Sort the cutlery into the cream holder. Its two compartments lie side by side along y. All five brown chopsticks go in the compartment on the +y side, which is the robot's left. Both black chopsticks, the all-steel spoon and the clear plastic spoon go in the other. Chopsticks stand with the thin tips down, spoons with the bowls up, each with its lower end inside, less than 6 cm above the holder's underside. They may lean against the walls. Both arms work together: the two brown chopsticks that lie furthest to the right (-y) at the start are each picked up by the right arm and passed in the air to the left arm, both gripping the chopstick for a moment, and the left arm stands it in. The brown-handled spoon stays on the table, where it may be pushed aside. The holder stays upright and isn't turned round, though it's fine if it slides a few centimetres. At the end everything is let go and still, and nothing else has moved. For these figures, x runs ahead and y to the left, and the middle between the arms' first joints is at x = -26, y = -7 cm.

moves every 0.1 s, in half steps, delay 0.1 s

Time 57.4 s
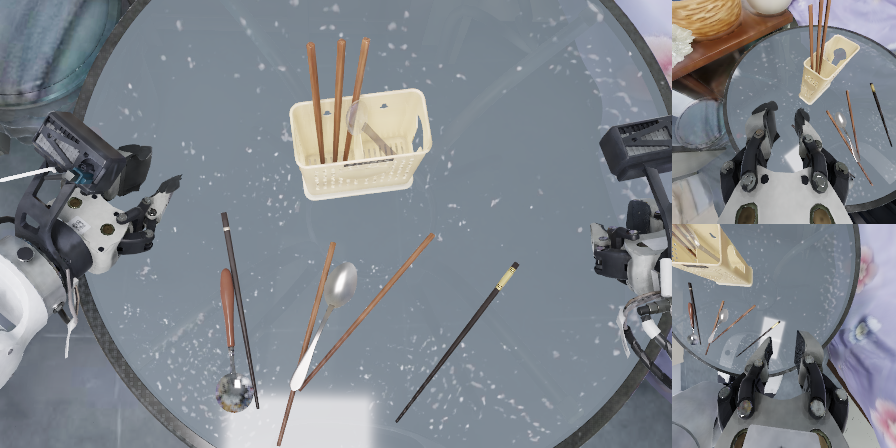C577 R566680292488591539597503523031e628615211 L453687306553552567579497439023e381588241

R506480498470512494500
R506482496469512492506
R502484494469512492506e478488554
R497488490469512492506e476482552
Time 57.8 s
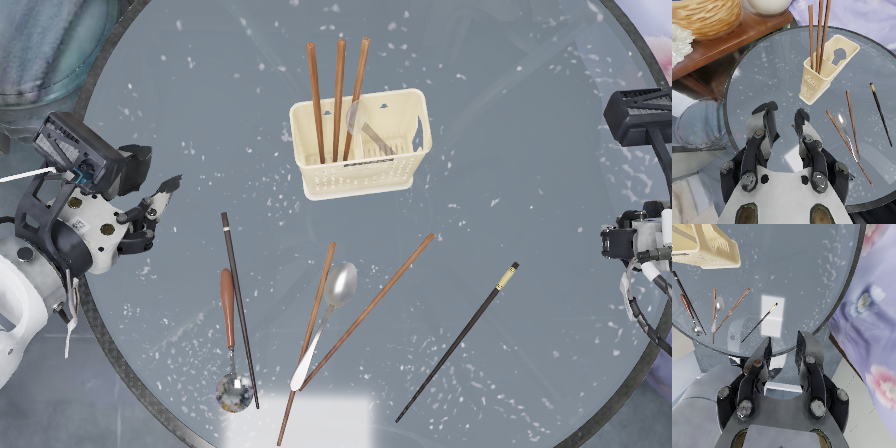C577 R568677289496598517599502513036e625611221 L453687306553552567579497439023e381588241

R495490490470512494500
R493494486469510492500
R491496483469512492500
R468508476486510495500e476472532
